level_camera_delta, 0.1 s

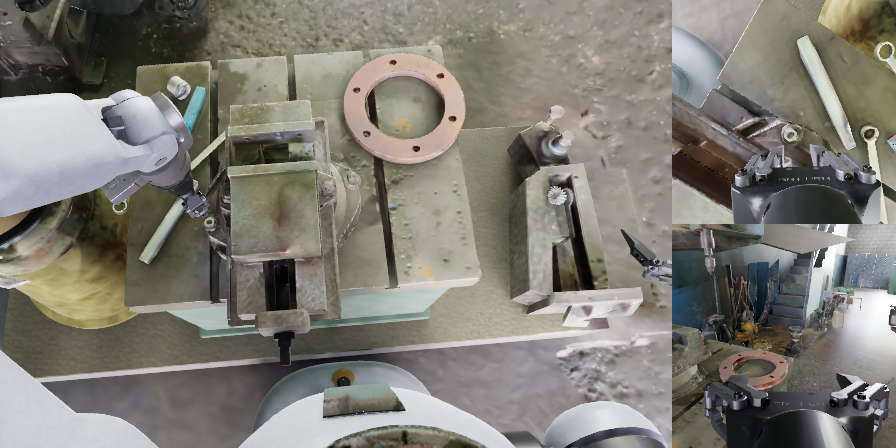R 464 686 247, -43 26 86, 89 -3 45, 102. L -255 864 321, 0 100 2, -63 -1 78, 32. Camera 965, 0 95 32, 100 0 0

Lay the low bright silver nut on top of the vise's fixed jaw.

L505535494498523500499
